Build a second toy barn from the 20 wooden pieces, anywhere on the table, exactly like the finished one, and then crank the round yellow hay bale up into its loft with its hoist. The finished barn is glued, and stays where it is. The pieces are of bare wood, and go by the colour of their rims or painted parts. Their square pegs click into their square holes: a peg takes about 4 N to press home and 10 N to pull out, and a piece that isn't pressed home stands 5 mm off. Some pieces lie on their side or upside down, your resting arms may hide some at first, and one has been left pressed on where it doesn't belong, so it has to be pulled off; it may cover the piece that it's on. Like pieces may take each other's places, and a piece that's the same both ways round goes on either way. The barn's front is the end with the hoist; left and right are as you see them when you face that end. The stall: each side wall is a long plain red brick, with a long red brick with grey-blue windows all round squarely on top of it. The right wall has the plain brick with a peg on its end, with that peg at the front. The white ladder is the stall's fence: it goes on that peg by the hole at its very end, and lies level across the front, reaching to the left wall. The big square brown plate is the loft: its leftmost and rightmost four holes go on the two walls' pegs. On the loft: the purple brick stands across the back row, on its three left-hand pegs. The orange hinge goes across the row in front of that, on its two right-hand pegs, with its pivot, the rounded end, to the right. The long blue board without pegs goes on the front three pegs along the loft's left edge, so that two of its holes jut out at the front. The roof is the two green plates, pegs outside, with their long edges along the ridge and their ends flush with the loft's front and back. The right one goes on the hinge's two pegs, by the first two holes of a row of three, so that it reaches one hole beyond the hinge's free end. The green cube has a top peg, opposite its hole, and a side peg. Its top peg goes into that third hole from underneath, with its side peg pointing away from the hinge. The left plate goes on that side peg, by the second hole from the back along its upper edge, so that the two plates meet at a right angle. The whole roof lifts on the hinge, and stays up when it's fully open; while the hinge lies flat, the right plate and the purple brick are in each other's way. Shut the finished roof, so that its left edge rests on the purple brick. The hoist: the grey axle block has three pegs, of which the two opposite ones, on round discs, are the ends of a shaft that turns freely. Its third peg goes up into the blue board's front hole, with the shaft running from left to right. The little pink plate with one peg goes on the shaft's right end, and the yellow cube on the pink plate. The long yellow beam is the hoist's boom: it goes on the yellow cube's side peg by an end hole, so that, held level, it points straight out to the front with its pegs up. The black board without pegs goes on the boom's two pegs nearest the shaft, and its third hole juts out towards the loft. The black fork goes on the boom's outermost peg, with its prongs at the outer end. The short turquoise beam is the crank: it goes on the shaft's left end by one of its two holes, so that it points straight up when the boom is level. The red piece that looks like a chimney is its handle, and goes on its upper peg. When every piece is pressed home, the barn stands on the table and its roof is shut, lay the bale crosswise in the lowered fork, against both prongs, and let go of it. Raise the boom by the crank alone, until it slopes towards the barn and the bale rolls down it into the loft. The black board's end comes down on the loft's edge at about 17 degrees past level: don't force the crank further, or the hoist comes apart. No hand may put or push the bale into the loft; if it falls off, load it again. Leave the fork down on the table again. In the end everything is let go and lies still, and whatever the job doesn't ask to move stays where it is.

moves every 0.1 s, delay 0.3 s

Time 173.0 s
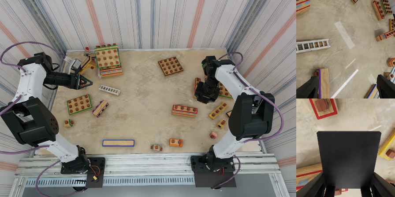C559 R573685356501600496589498454051 L433656365574561528566444450069

R523503486505519500490 L498502503500498496500
R521503485504518500490 L498502503
R518501487504516500490 L499502503
R514501489505513499490 L499502502
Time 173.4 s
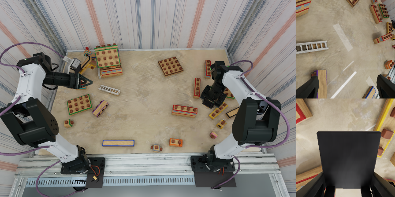C559 R580689350500600497579498439051 L433655365575559529565442451069

R512501489504512499490 L500503501
R511500490504511499490 L500503501
R508500495504508499490 L500503500
R506501496504506499490 L499503500
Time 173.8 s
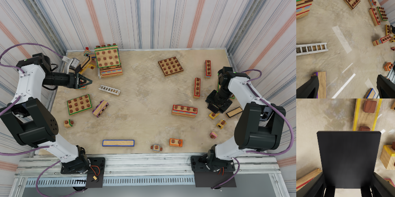C559 R586691345500600497569498428051 L433655366576558531564442451069

R505502497503505499490 L499503500
R504500499503504499490 L500502500
R503500499503503499490 L500502500
R502502498502502500490
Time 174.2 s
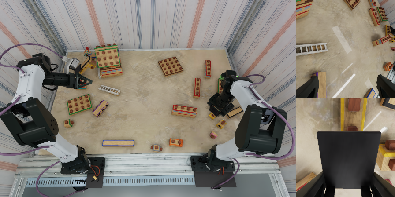C559 R587694343499600497566498425051 L433655366576558531564441451069

R502503496
R502500498
R501498499
R501497500
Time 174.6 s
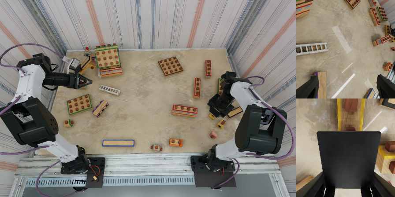C559 R588695343499600497565498424051 L433656366576558530564441451069

R501497499
R501497499
R501497499
R500497500
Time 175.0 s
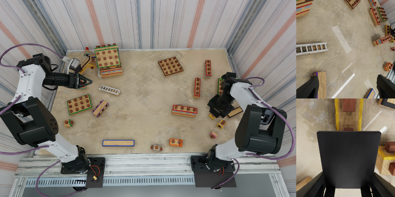C559 R588695343500600497565498424051 L433656366576558530564441451069

R500498500
hold
hold
hold
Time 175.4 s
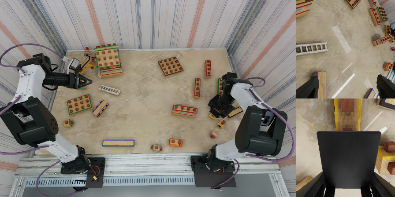C559 R588695342500600499564499423051 L433656366576558530564441451069

hold
R500501501501500499490
R500503503501500498490
R499505502
R499507501
R499507500
